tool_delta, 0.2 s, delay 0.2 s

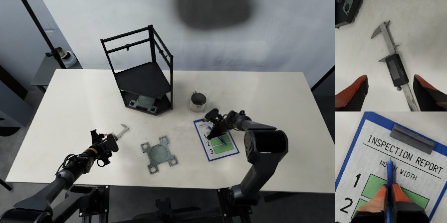R 223 904 423, -17 96 21, 79 1 62, 8. L -302 854 349, 10 76 64, 35 57 -74, 64. Camera 920, -2 86 52, 100 2 0

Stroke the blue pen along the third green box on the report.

R501494480501496497492 L558511511496534499501
